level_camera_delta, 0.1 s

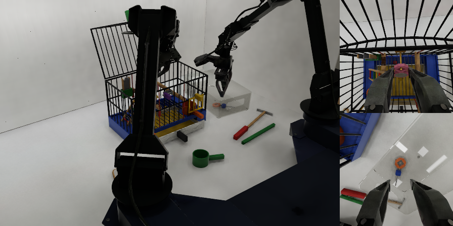R 205 593 1200, 3 100 0, 31 -1 95, 43. L -63 497 1115, -30 88 38, 82 3 57, 29. Camera 668, 0 50 87, 100 0 0

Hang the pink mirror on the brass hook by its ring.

R500500500500500500501 L499500500505501503471
